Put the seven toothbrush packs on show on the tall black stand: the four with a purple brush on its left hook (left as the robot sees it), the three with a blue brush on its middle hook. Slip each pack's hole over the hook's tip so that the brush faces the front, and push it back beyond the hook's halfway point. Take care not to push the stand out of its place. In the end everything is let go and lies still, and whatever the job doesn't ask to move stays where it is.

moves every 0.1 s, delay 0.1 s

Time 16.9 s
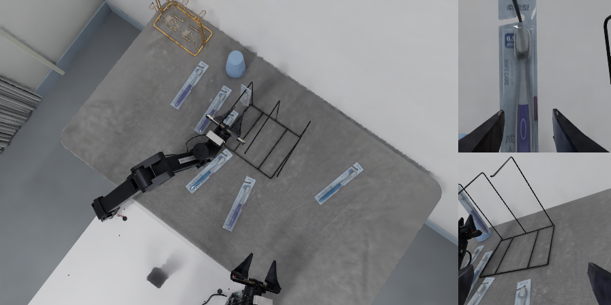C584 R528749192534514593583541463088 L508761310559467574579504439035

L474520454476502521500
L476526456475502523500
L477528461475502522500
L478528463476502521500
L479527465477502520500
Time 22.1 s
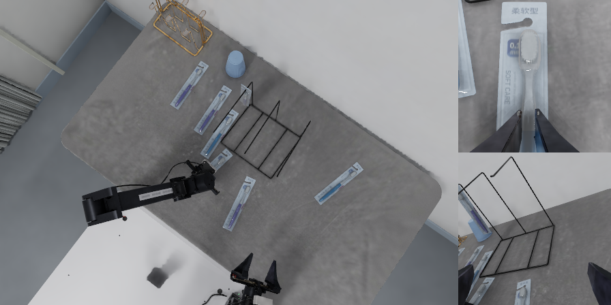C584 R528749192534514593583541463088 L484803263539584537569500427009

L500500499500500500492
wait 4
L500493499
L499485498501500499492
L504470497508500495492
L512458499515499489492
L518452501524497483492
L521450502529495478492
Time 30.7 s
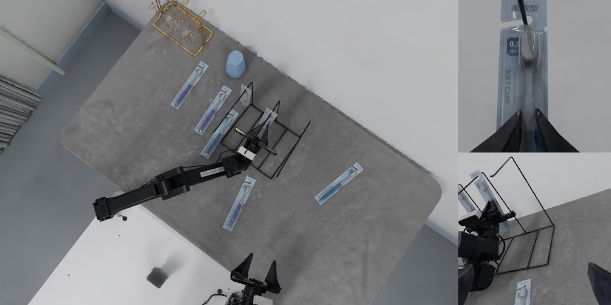C584 R528749192534514593583541463088 L535756305546452575585500447009

L501503500
L501503500
L501502500
L501502500
hold
L500501500500499501528
L500501500500499501528
L500500500500500500520
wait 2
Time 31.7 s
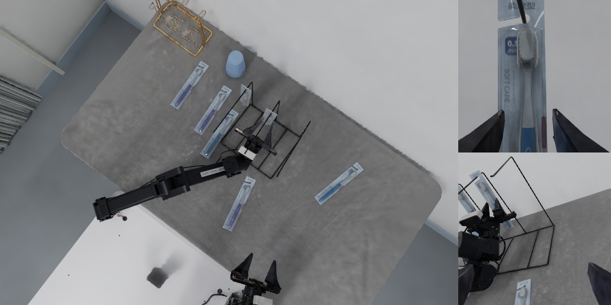C584 R528749192534514593583541463088 L535757305547453575585501448036

hold
hold
L497501495
L494502490
L487504480496500502500
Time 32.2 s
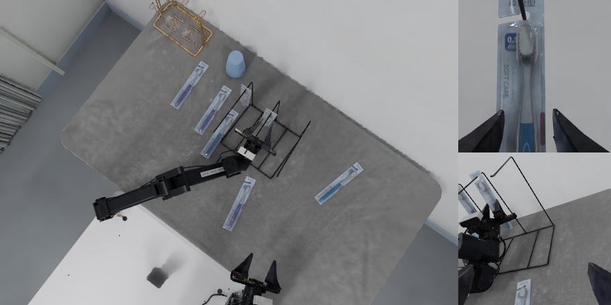C584 R528749192534514593583541463088 L535759303548453575585502447036

L481503473494499503500
L476509475485499507500
L473518481478500513500
L472523491474499516500
L474528496472500517500
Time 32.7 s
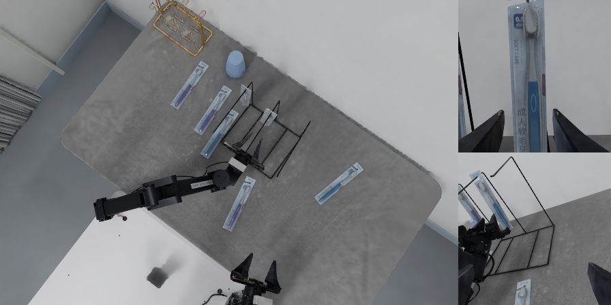C584 R528749192534514593583541463088 L524766292554483582584504446036

L476532498472501517500
L477533499473501517500
L477533501474500516500
L478533501474501516500
L477533500472500516500
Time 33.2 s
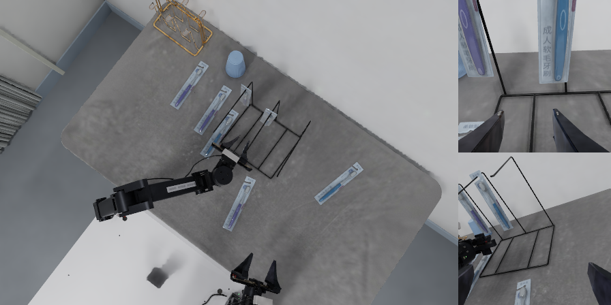C584 R528749192534514593583541463088 L513780292553534578582505442036

L476531500471499516500
L475530500471498516500
L474530499472498517500
L478526498476499514500
L481523497479499512500
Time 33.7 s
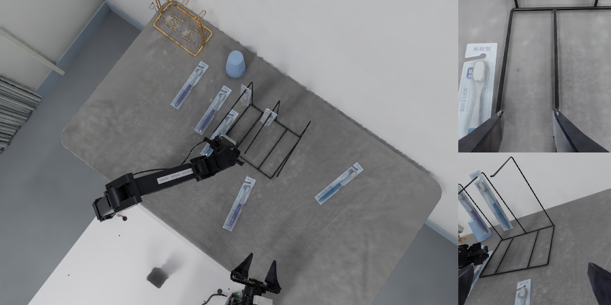C584 R528749192534514593583541463088 L503794292537576554582501442036

L488515498486499508500
L492508499491499505500
L496503499496499502500
hold
L500498502
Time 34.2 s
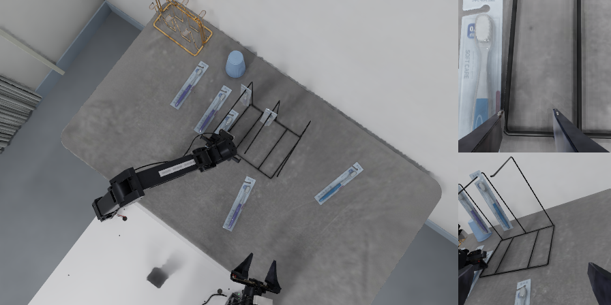C584 R528749192534514593583541463088 L499799291529586543582500443036

L501497502
L501497502
L500498501
hold
hold
L500498501
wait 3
